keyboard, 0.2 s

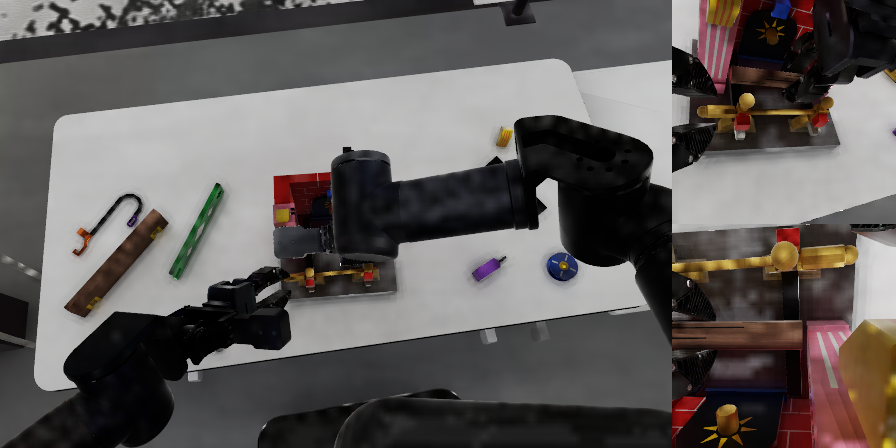R 28 870 292, -2 96 27, -7 -27 96, 19. L -97 823 199, 45 75 48, 9 50 -86, 24. Camera 925, 0 93 36, 100 0 0

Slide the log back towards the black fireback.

R> w6 i3 x19
